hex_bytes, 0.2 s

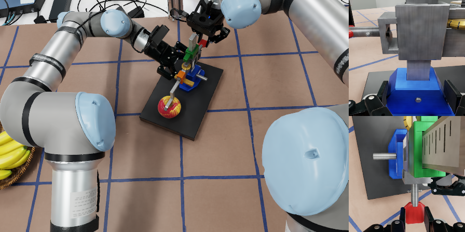R 65 649 568, -13 99 5, -85 -14 51, 28. L 19 729 503, 82 31 -48, -51 -1 -86, 75. Camera 808, -5 91 41, 100 5 0

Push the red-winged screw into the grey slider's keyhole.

81E7F77FF800800800FFB8008008008008008009BB
